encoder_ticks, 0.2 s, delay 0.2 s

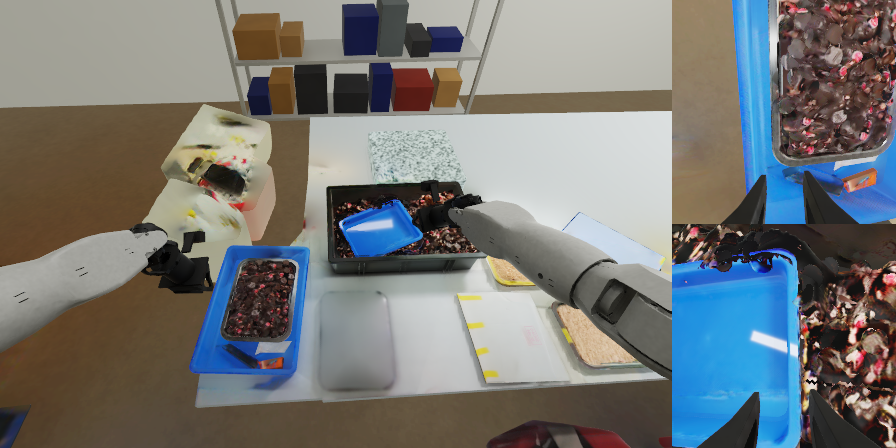R joints -54 -28 73 46 -69 -29 8, 820 -182 107, 54 34 -77, 38 -92 -14, 31. L joints 61 65 -89 -87 115 50 -21, 569 380 154, 13 -21 -97, -5 -98 20, 22. Torso joints -223. Base. Camera 158 61 848, 66 1 -75, 0 -100 -1
1429,1734,2883,2566,1262,1719,2144,31,2741,2791,1033,1060,3352,2613,1815,22,-223,0,0,2048

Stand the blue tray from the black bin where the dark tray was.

1412,1813,2902,2421,1283,1756,2205,32,2741,2791,1033,1060,3352,2613,1815,22,-223,0,0,2048
